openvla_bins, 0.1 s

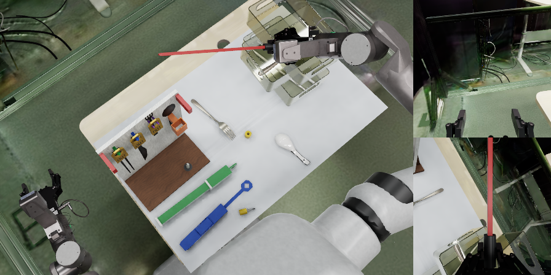R 170 -235 1034, -63 -16 76, -6 -97 -25, 18. L -463 119 1103, -51 -69 51, 85 -49 19, 70. Camera 1206, 0 -31 -95

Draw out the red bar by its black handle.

126 133 130 120 133 133 0 128 128 128 128 128 128 255
